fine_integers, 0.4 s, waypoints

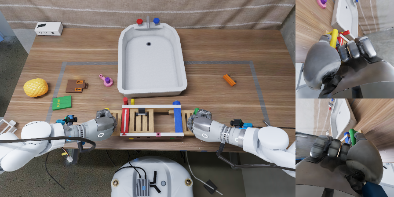R 442 -184 131, 87 -1 -49, -1 -100 0, 16, tips -46 -149 231, -44 -172 231, -20 -142 134, 1 -143 131, 21 -149 123. L 447 181 129, 88 1 -48, 0 -100 -3, 14, tips -62 154 217, -62 176 218, -32 149 122, -11 150 120, 9 156 112. Camera 158 9 845, 46 1 -89, -1 -100 -1
44215,-18437,13055,27057,-132,15871,1640,-4616,-14860,23137,-4428,-17158,23109,-1989,-14216,13432,114,-14306,13091,2079,-14853,12343,44735,18111,12940,-26838,232,-15866,1364,-6215,15359,21661,-6190,17644,21751,-3168,14906,12228,-1058,15048,11962,904,15643,11243

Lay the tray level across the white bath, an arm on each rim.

49458,-18064,18171,26912,-185,16217,0,-4641,-14828,23149,-4421,-17139,23101,-1991,-14223,13425,114,-14307,13090,2079,-14853,12343,49323,17682,17515,-26862,297,-16186,0,-6227,15337,21669,-6186,17642,21750,-3168,14906,12229,-1060,15053,11956,904,15644,11243
